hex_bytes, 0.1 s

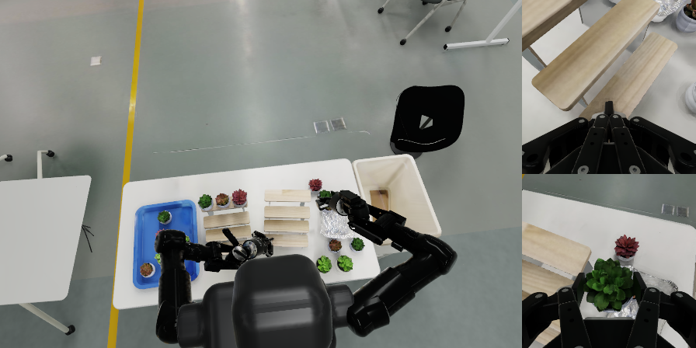R 249 1109 406, -21 82 53, 93 1 36, 58. L 27 1287 263, 52 76 38, 59 -1 -81, 0. Camera 1356, -1 91 41, 100 1 0

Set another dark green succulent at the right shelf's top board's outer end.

86C7938148018098018B1800800800800800800FFF
